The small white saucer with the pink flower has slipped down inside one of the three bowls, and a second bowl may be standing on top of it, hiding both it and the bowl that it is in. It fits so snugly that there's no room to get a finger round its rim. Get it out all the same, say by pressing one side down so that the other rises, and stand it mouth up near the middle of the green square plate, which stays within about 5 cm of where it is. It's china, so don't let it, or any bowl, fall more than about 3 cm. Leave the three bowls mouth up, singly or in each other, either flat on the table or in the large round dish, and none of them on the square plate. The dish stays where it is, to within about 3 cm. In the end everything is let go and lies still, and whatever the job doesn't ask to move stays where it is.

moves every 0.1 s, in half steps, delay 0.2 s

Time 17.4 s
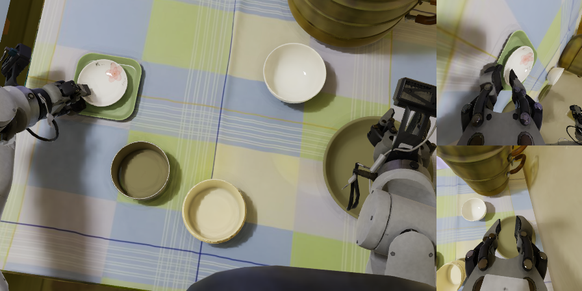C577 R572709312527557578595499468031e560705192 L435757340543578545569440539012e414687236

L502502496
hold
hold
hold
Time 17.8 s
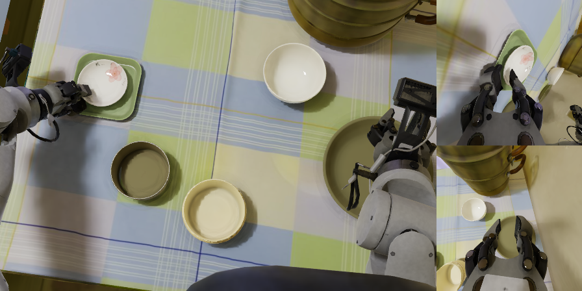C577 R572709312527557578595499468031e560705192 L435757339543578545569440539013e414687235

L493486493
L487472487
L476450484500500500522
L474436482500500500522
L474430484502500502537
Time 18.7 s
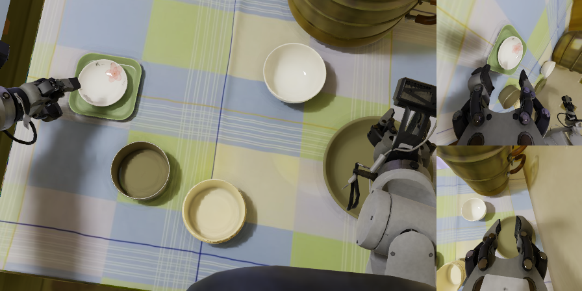C577 R572709312527557578595499468031e560705192 L430741334544579544569440539055e407686228

L494494499
hold
hold
L496498500
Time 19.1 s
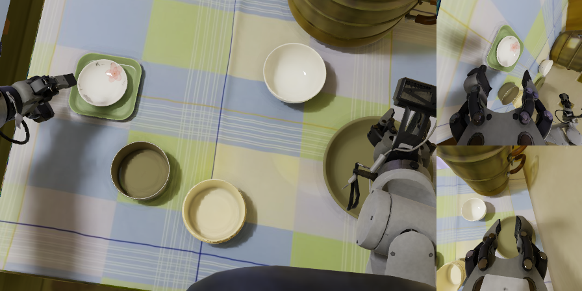C577 R572709312527557578595499468031e560705192 L429737333544578544569439539068e405685226

L496498500
hold
hold
hold
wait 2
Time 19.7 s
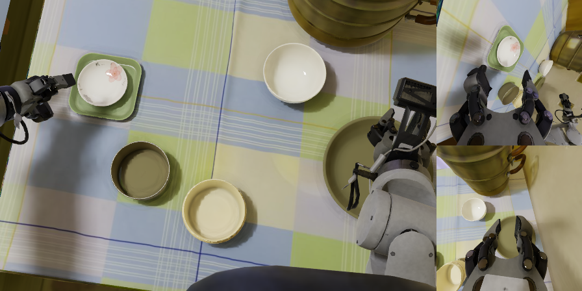C577 R572709312527557578595499468031e560705192 L429737333544578544569439539068e405685226

hold
hold
hold
hold
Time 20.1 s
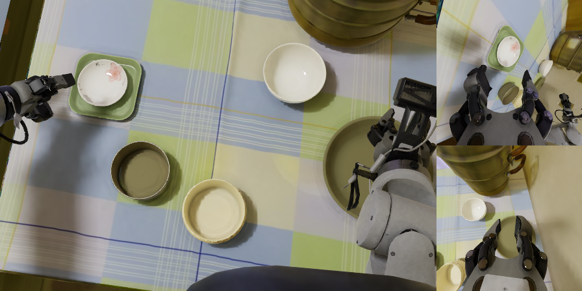C577 R572709312527557578595499468031e560705192 L429737333544578544569439539068e405685226

hold
hold
hold
hold
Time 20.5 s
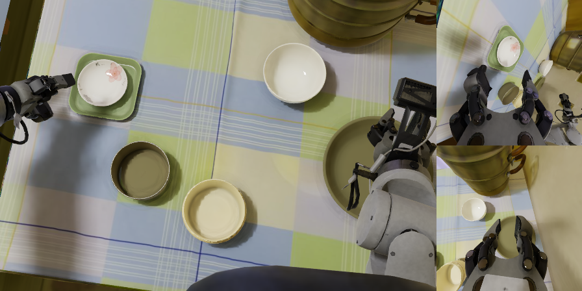C577 R572709312527557578595499468031e560705192 L429737333544578544569439539068e405685226

done
